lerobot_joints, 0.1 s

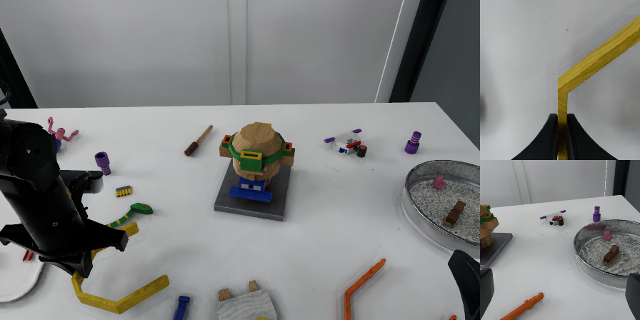R joints 4 0 -1 -5 20 14, 176 -293 172, 97 1 -25, -3 -99 -13, 100. L joints -16 96 -51 -3 48 -10, 263 213 47, -1 -1 -100, -7 -100 1, 6. Camera -2 -21 470, 76 1 -65, 0 -100 -1
{"right_j1.pos": 4.2, "right_j2.pos": -0.3, "right_j3.pos": -0.9, "right_j4.pos": -4.9, "right_j5.pos": 20.3, "right_j6.pos": 13.6, "right_grip.pos": 100, "left_j1.pos": -15.7, "left_j2.pos": 95.8, "left_j3.pos": -50.6, "left_j4.pos": -2.8, "left_j5.pos": 48.1, "left_j6.pos": -9.8, "left_grip.pos": 6}

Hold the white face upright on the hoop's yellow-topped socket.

{"right_j1.pos": 4.2, "right_j2.pos": -0.3, "right_j3.pos": -0.9, "right_j4.pos": -4.9, "right_j5.pos": 20.3, "right_j6.pos": 13.6, "right_grip.pos": 100, "left_j1.pos": -15.0, "left_j2.pos": 95.9, "left_j3.pos": -49.0, "left_j4.pos": -2.4, "left_j5.pos": 45.8, "left_j6.pos": -22.1, "left_grip.pos": 0}
